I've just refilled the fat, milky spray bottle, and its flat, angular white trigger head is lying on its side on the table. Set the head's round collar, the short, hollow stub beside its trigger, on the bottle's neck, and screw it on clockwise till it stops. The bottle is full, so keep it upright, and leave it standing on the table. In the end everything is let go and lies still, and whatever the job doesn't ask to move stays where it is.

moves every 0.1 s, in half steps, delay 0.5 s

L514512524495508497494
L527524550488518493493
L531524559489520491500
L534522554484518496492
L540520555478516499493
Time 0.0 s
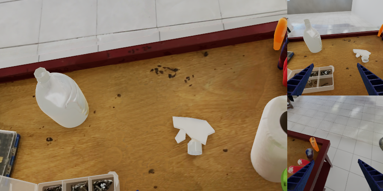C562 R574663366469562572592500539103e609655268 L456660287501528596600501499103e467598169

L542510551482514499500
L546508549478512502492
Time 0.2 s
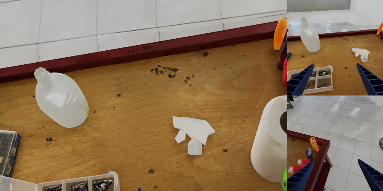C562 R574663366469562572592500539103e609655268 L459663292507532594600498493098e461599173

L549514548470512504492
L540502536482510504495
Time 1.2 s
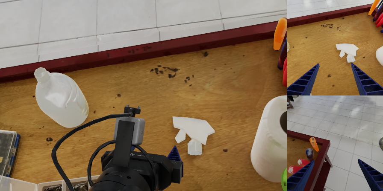C562 R574663366469562572592500539103e609655268 L477672313519572567598494479073e430599215

L526514515467496509495
L524514511467494509500
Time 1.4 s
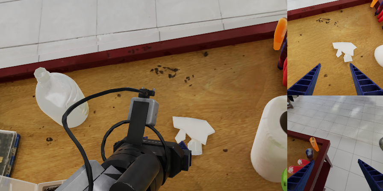C562 R574663366469562572592500539103e609655268 L482674315516583554598494480064e429605230

L514508508480496507500
L510508506484498505500
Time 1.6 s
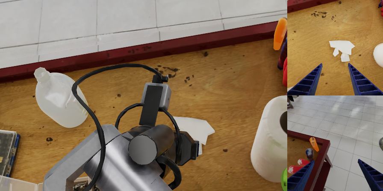C562 R574663366469562572592500539103e609655268 L485675316514588546598495480059e431609239

L510514499478496506500
L512512502478496506500
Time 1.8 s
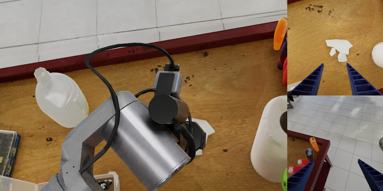C562 R574663366469562572592500539103e609655268 L488677318510593535598496482055e435613251

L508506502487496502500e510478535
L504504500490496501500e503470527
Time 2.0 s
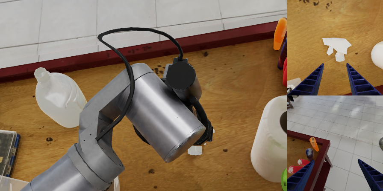C562 R574663366469562572592500539103e609655268 L490678318507596527599497484054e438615258

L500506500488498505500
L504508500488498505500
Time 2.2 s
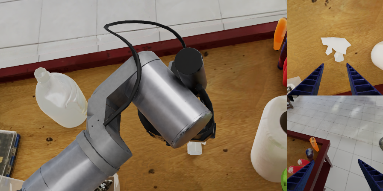C562 R574663366469562572592500539103e609655268 L491679318505598519599498485054e441616263

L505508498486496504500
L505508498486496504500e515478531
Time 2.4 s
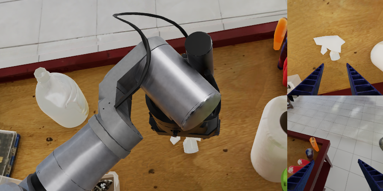C562 R574663366469562572592500539103e609655268 L493680318504599513599498487054e443615267

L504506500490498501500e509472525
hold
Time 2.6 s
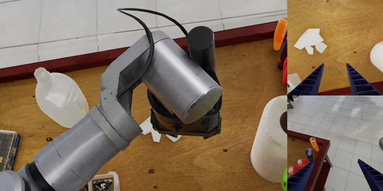C562 R574663366469562572592500539103e609655268 L492681318502600509599499488054e444613270

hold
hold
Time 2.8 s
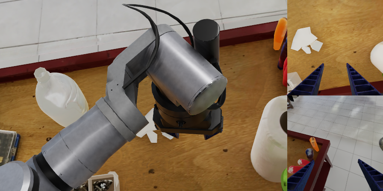C562 R574663366469562572592500539103e609655268 L493682317501600504599500489054e446613273

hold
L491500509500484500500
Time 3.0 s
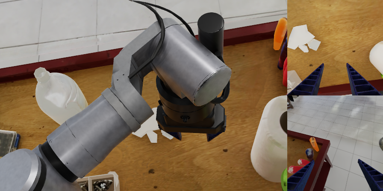C562 R574663366469562572592500539103e609655268 L494682317500600500599500490054e447611275

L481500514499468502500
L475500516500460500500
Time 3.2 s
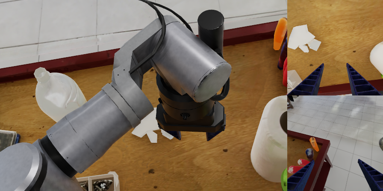C562 R574663366469562572592500539103e609655268 L494682317500600500599500490054e447610275

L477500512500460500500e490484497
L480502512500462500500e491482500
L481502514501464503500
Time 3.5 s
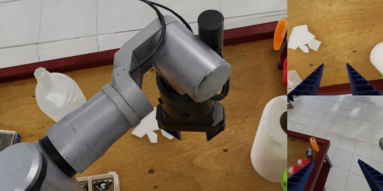C562 R574663366469562572592500539103e609655268 L493682318500600500600500494054e447610275

L482502511500462500500
L484502512500462500500
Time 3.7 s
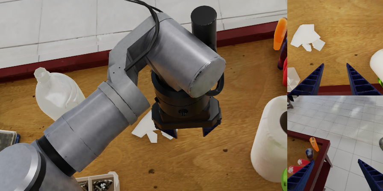C562 R574663366469562572592500539103e609655268 L490682320500600500600500508054e447609275

L485504510500460500500
L486506508500462500500
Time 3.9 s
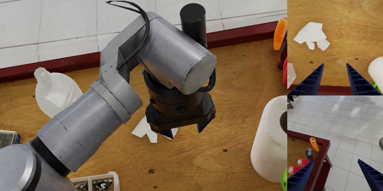C562 R574663366469562572592500539103e609655268 L488682321500600500597500523054e446608275

L486508508500462500500
L488508509500462500500e496494500
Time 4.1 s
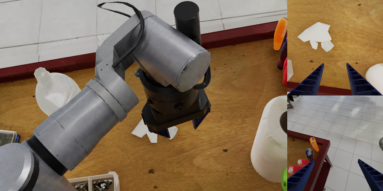C562 R574663366469562572592500539103e609655268 L487683322499600500593500536054e446608274

L491508509500462500500e497494501
L490510506500462500500
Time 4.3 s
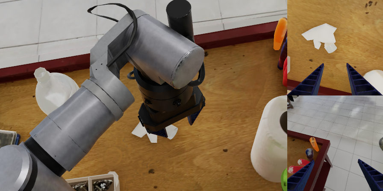C562 R574663366469562572592500539103e609655268 L485683324499600500585501552054e445608274

L490526506500476500500
L488538505500490500500
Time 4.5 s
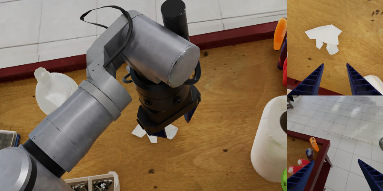C562 R574663366469562572592500539103e609655268 L483684324499600500579501561054e445608274

L492538502
L494530503499496502500
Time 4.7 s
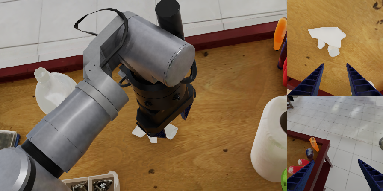C562 R574663366469562572592500539103e609655268 L482685325499600500567500574054e445608273

L496524503
L497514501
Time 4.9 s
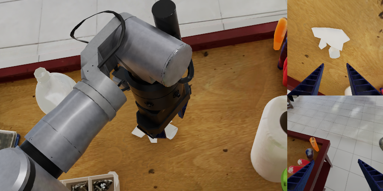C562 R574663366469562572592500539103e609655268 L481687326499600500562500579054e445609273

L498512499
L500514500
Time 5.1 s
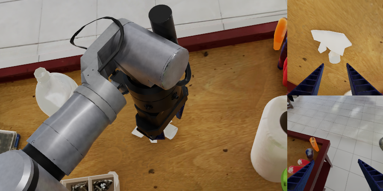C562 R574663366469562572592500539103e609655268 L480691327499600500561500579054e446611273

L501514498
L498512499
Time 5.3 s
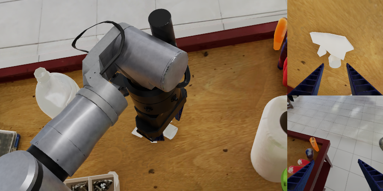C562 R574663366469562572592500539103e609655268 L480693327499600500560501580054e446611273

L500512500
L500512500
